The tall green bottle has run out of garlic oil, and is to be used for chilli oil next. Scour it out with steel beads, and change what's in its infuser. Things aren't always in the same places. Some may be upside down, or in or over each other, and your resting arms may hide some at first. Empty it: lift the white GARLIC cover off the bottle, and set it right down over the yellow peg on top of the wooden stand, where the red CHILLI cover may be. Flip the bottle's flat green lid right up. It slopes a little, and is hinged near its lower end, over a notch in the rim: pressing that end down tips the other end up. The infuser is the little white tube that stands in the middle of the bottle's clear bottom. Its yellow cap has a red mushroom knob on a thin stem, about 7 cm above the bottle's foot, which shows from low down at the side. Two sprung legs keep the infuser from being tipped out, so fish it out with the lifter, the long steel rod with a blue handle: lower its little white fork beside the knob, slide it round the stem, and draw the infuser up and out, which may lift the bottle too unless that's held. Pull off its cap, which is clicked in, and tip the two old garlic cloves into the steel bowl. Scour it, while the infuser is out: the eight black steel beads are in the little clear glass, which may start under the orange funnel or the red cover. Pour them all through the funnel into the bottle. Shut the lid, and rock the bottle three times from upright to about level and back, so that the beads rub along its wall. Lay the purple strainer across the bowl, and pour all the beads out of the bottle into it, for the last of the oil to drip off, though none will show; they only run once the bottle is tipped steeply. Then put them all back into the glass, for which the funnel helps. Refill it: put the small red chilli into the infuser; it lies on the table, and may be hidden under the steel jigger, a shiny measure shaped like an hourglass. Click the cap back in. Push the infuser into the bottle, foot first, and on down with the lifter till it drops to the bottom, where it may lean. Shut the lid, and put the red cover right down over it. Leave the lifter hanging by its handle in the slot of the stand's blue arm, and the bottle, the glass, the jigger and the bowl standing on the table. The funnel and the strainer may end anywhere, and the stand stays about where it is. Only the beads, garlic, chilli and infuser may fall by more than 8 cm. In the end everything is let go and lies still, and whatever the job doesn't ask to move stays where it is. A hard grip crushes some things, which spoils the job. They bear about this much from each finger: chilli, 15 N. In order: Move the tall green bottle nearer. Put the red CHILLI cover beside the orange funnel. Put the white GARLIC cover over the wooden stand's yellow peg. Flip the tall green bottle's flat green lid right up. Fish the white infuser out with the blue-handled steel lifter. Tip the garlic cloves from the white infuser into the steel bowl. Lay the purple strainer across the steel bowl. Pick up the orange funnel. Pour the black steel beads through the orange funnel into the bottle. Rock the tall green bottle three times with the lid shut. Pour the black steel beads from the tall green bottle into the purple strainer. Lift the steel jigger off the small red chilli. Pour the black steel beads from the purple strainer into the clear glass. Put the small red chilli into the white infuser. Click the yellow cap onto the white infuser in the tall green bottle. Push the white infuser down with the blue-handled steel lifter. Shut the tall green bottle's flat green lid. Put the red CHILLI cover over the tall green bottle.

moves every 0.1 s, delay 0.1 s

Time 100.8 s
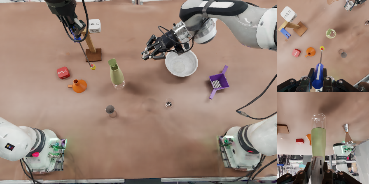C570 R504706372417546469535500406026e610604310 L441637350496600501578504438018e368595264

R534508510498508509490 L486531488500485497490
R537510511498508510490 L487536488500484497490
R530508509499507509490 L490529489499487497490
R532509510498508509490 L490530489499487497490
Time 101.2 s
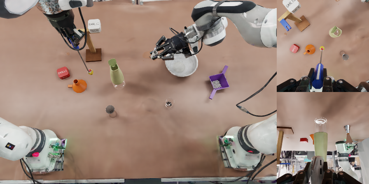C570 R515710375412539473530501405026e613604312 L436648348495600501585504448018e365595258

R532511512498508510490 L491531490500486497490
R535514514498509511490 L491534491500485497490
R529513513498507509490 L494527491500488497490
R530516515498508509490 L495528491500488497490
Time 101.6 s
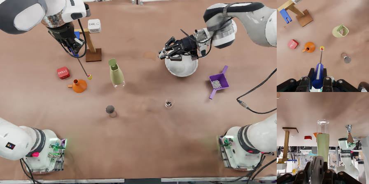C570 R525713377408531478524502403026e616605315 L433659347495600500591505458018e363596254

R531517516498508510490 L497530492500487497490
R534518517498509511490 L497534492500486497490
R528515515498508509490 L499527493500488497490
R530516516498508509490 L500528493500488497490
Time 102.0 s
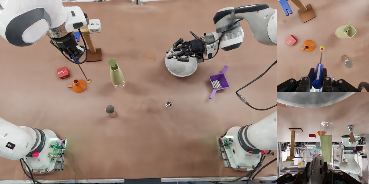C570 R536717381404523483518502402026e619607320 L431670346495600500595505468018e362597251

R531517516498508510490 L501529493500487497490
R534518517498509511490 L502533493501486497490
R528516516498508509490 L503526494500488497490
R530517517498508510490 L504524494500491498490
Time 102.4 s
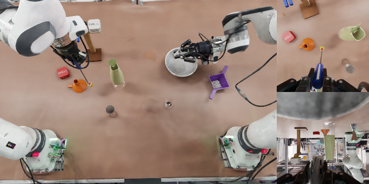C570 R546722384402515488513501401026e623611326 L429681345496600500598504478018e363597250

R529517517498508510490 L504520495500493498490
R528516519499508509490 L506518496500494498490
R526516520499508509490 L507516496500494497490
R519512518499506507490 L508510497500495497490
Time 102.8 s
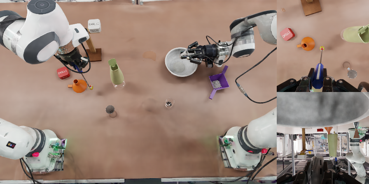C570 R555726386401508493507500400026e626615332 L428689345495600500598505483018e363597250

R509508515511504505490 L508509497500496497490
R502505512521502504490 L509508498500497498490
R497503509526501503490 L509507498500497498490
R496501509524501502490 L510506498499497498490
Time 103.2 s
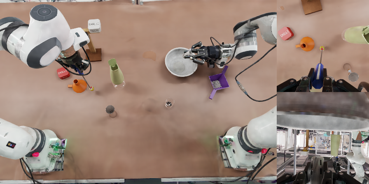C570 R559727388400505495506516401026e628618335 L428694345496600501599504484018e363597250

R497502509522501502490 L510505498499497498490
R497502509516502502490 L511503499499498498490
R497502508525502502490 L511503499499498497490
R497502508535501502490 L512504499499498497490
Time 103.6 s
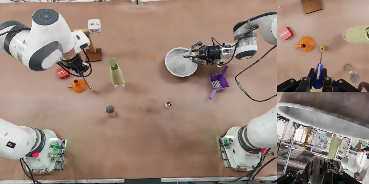C570 R559727388400505495507538408026e628618335 L427696344495600501599505484018e363597250

R497502508539501502490 L512504499498498498490
R497502508549501503490 L511502499498498498490
R497502508557500503490 L512500500498498498490
R497502508563500503490 L513498500498498498490
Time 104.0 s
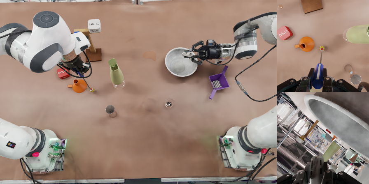C570 R559727388400505494507577437026e628618335 L427698344496600501599505484018e363597250

R497502507566500503490 L513497500498498498490
R497501507567500504490 L513497500498498498490
R497501507568500504490 L513497501498498498490
R497501507568500504490 L512497501499498498490
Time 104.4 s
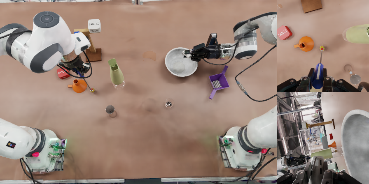C570 R558727388400505494505600504026e628618335 L428698344496600501599504485018e364597250

R497501508568500504490 L510496502
R498501508567500504490 L507496502
R498501508567500504490 L504497501
R498501507568500504490
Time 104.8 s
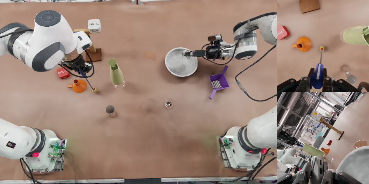C570 R558727388400505494500572569026e629618335 L431697344498600500599502486018e364597251

R498502507568500504490
R498502507547500503490 L498500498
R498502507526501503490 L498500498
R498502507510501502490 L498500498
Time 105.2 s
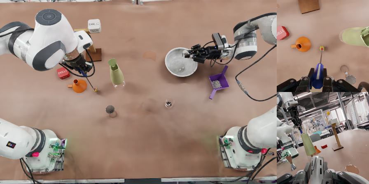C570 R558728388400505495497524597026e629619335 L431697345498600500599502486018e364597252

R498501507504502502490 L498500498
R498502507 L498500498
R498502507 L498500498
R498502507 L498500498
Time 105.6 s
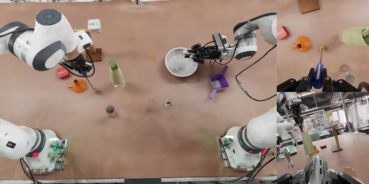C570 R558727388400504495496521598026e629619336 L431697344498600500599502486018e364597252

R499503506 L499499499
R499503504
R499502502
hold
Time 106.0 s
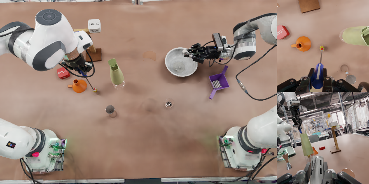C570 R558728390400503497498521598026e630620337 L431698344498600500599502486018e364597252

hold
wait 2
R500499499479500499490
R500499499458501499490
R500499499441502499490
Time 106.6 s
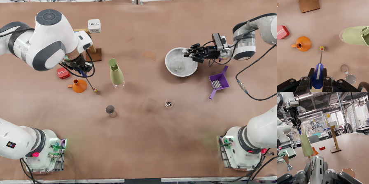C570 R558728390400503497498535593026e630620337 L431698344498600500599502486018e364597252

R500499499433502499490
R500499499430502498490
R500500499429502498490
R500500499429502498490
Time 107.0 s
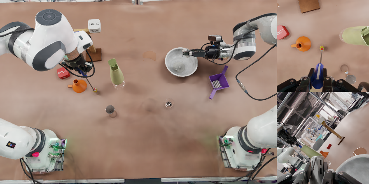C570 R558728390400502497500587549026e630620337 L431697344498600500599502486018e364597252

R500499499429502498490
R500499499429502498490 L499502500
R499499499429502498490 L499504500
R499499499429502497490 L499506500
